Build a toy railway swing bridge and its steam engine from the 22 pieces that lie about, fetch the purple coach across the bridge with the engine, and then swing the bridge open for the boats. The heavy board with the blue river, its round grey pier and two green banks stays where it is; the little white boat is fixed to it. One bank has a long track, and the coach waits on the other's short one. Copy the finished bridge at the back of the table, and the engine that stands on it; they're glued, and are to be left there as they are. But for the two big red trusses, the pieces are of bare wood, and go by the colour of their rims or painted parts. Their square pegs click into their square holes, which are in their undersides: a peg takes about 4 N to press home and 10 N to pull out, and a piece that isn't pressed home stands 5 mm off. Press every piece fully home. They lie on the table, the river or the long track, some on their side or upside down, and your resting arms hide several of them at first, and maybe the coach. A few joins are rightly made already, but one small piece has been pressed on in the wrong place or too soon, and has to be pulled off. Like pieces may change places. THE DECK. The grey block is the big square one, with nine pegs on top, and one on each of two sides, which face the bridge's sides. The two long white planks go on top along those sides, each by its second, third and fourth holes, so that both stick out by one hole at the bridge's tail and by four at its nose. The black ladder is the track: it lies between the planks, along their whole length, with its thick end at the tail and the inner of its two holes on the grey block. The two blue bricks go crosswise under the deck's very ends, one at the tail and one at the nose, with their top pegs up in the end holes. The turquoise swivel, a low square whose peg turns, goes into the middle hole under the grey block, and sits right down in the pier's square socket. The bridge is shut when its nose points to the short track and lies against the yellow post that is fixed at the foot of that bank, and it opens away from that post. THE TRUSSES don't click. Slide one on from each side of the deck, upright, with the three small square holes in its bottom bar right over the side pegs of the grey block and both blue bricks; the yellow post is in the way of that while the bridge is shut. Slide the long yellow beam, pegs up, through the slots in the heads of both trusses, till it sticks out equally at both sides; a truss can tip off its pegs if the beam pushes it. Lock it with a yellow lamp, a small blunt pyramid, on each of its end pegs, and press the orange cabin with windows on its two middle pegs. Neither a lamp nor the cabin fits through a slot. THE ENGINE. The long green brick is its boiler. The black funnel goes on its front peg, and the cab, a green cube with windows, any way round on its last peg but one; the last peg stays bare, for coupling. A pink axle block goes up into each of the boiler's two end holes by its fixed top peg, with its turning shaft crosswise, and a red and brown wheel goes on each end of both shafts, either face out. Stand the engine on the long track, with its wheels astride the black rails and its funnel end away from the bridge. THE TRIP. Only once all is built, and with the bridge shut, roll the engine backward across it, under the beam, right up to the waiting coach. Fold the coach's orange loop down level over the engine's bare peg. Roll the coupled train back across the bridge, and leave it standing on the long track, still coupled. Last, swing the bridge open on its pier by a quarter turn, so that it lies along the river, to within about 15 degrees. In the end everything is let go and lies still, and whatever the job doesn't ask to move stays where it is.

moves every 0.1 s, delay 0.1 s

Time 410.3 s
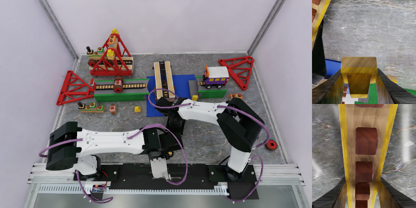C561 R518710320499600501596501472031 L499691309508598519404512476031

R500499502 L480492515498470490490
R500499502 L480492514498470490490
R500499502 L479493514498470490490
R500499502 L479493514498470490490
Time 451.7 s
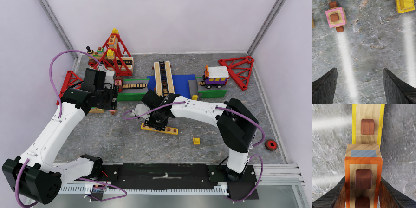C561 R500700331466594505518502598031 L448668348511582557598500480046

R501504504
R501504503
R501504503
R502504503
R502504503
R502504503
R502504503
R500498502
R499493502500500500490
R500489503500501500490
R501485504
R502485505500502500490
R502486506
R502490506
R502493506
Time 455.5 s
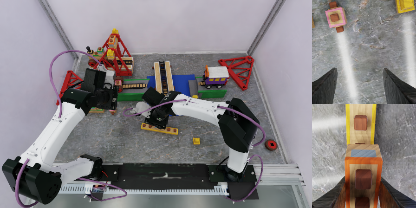C561 R501698332466594505520502598031 L448668348511582557598500480046

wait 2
R499499498
R497497495500498501490
R497497495
R498500496
R499503497
R499505497
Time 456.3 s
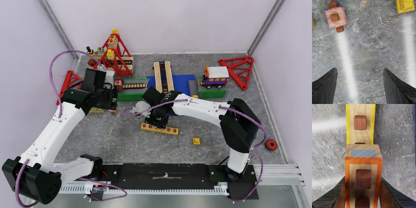C561 R501697332465594506519501598031 L448668348511582557598500480046

R499505497
R499505497
R499505497
R499505497
R499505497
R500505497
R501505496
R501505497
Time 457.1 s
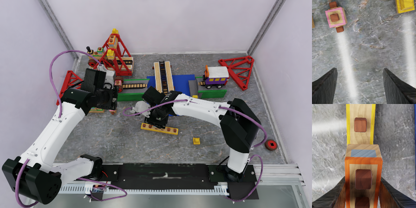C561 R500697332464593506519501598031 L448668348511582557598500480046

R501504497
R501502499
R501502500
R501502500
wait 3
R501504501
R502507501500501499490
R502508501
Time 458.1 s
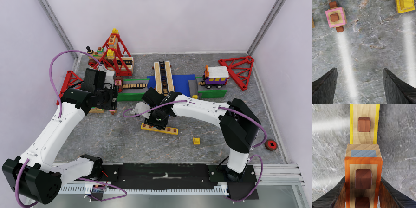C561 R500698331465593505518502598031 L448668348511582557598500480046

R502509501
R501508502
R500509502
R500507502
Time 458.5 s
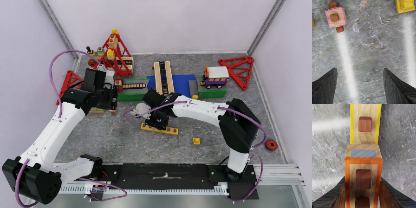C561 R501699331465593505518502598031 L448668348511582557598500480046

R500507502
R501506502
R501506502
R502507501
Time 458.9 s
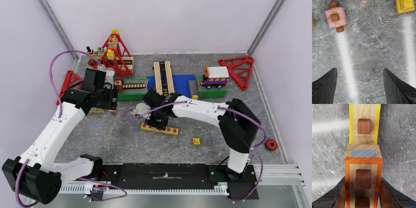C561 R500699331464593506518501598031 L448668348511582557598500480046

R502507501
R502506501
R501504501
R501503502
R501503502
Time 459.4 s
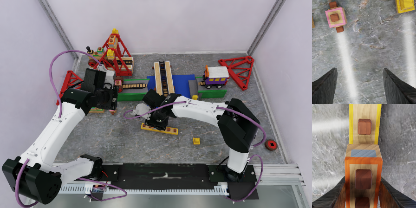C561 R501700331465593505518501598031 L448668348511582557598500480046

R501503501
hold
R500497501
R501497501
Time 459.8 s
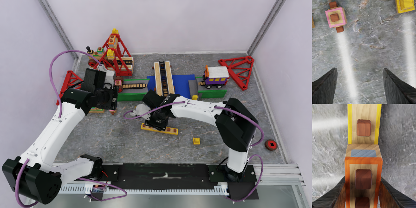C561 R501702331466594505518502598031 L448668348511582557598500480046

R500499501
R499502500
R504508497499500498490
R508514495497500496490
R513519492496500494490
R516522490495500492490
R519525488494500490490
R519524488494500490490
R521526486493500489490
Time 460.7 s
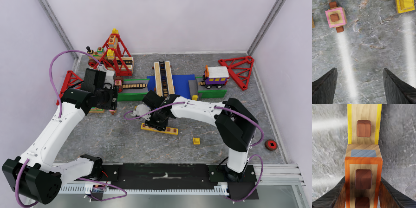C561 R501702331466594505518502598031 L448668348511582557598500480046

R522527485493500489490
R524527484492500488490
R526529483492500487490
R528532481491500486490
R529533480491500485490
R530533481491500485490
R530533481491500485490
R530533481491500485490
R530533481491500485490
R530533481491500485490
R530533481491500485490
R530533481491500485490
R530533481491500485490
R522524486493500489504
R514514491496500493500
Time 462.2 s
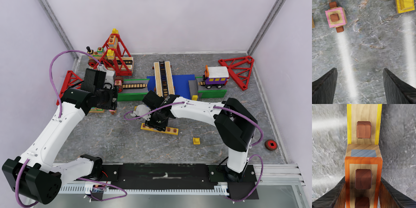C561 R501703331466594505518502598031 L448668348511582557598500480046

R506505496498500497508
R498496501500500501500
R498497501500500501525
R498497501500500501524
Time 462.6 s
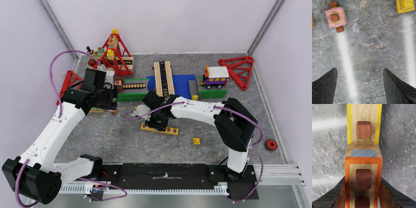C561 R501703331466594505518502598034 L448668348511582557598500480046

R498498501501500500518
R499498501
R501486502
R504474502
R511457509501504503500
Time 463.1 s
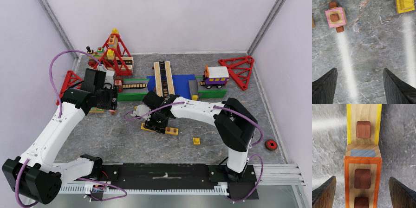C561 R501703331466594504518502598055 L448668348511582557598500480046

R516443516502507506500
R522442527503510510494
R524448533504512512494
R521461529503511511500
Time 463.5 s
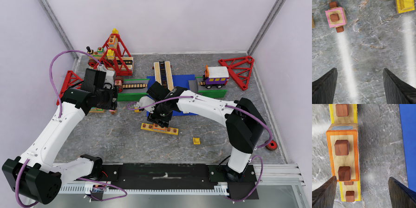C561 R506692337463593510526500596052 L448668348511582557598500480046

R520473527503511511475
R519479528503511512475
R516481527504510513482
R518482531505511514474
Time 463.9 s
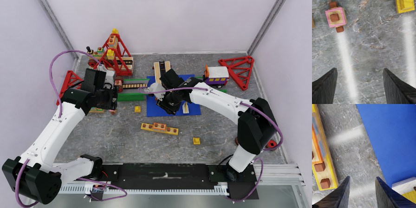C561 R514686348458589518539500592025 L448668348511582557598500480046

R516482532507511515475
R514482530507510514486
R515483533508510515500
R514483536509510515500
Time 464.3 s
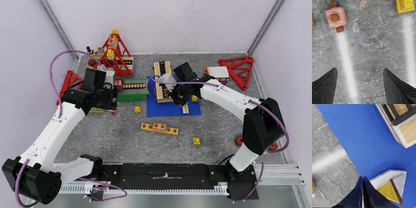C561 R522685358454585527551500586000 L448668348511582557598500480046

R513485533509510514500
R511489531509509513500
R507492526509507512500
R504494522508505511500
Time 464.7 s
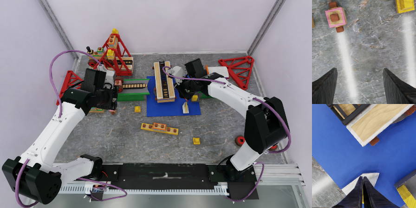C561 R528686367451579538561500579000 L448668348511582557598500480046

R502493518507504509500
R496494515506502508500
R491497511505500507500
R490500509504499505500
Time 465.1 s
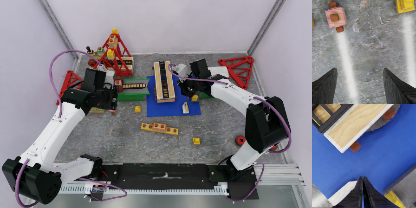C561 R530686372449574544565499576000 L448668348511582557598500480046

R490504507502499504500
R491506506501499504500
R491507506501500503500
R491506506501500504500
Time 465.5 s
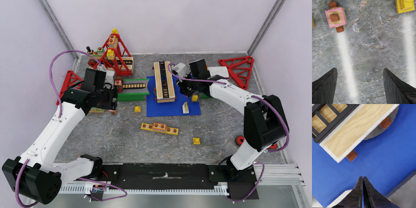C561 R529687375448572546565499576000 L448668348511582557598500480046

R492504505501500503500
R494503503
R495501501
R495500500
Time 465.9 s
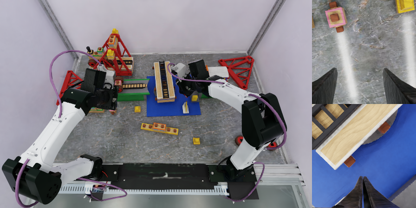C561 R528689376448572547566499575000 L448668348511582557598500480046

R495500500
R495500500
R496500499
R496501499
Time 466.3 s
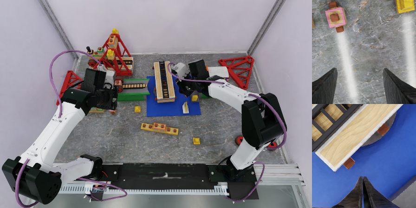C561 R528688376448571547566499575000 L448668348511582557598500480046

R497501498
R497500498
R498500499
hold
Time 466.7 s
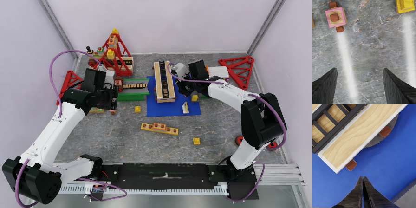C561 R527689376447570547566500575000 L448668348511582557598500480046

hold
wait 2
R501510500
R502521500
R502529500499500500500
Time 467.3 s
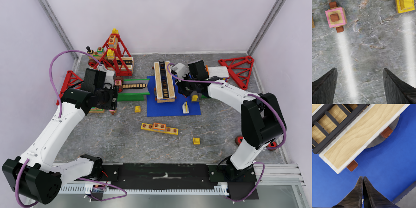C561 R527690376446570547566500575000 L448668348511582557598500480046

R503531500
R499518503
R496506504
R492496506503500501500
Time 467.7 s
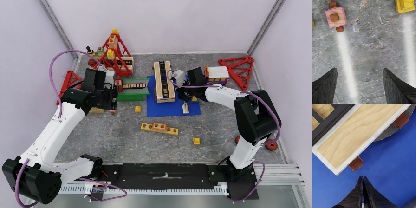C561 R527700374447573544565502576000 L448668348511582557598500480046

R490495504
R488496500
R487495499
R481494496
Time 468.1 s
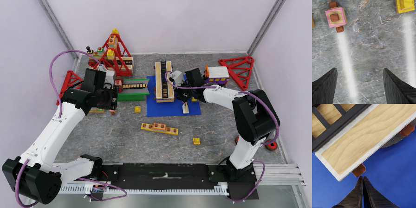C561 R524700373446572544564502577000 L448668348511582557598500480046

R476493494502503500500
R471493494503502500500
R469492496503502500500
R469491500503503500500
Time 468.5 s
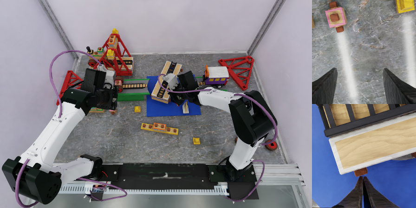C561 R516700369445572542563503578000 L448668348511582557598500480046

R468490503503504500500
R467485510504505501500
R467483513504506501500
R470482519503505501500
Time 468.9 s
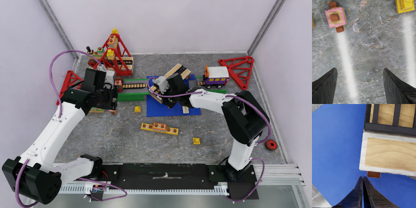C561 R505700366444572541562503579000 L448668348511582557598500480046

R476485521503505500500
R481486521503504500500
R487488521503504499500
R490489521503504499500
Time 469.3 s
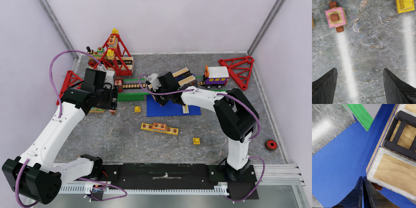C561 R497699369444572541562504578000 L448668348511582557598500480046

R492490520503504499500
R495491519504504499500
R498494517504504499500
R500496516504504498500
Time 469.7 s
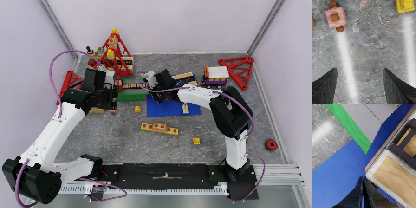C561 R493698372443571541562504578000 L448668348511582557598500480047

R501497516503504498500
R503496517504504498500
R505494518504504498500
R506494516504504498500
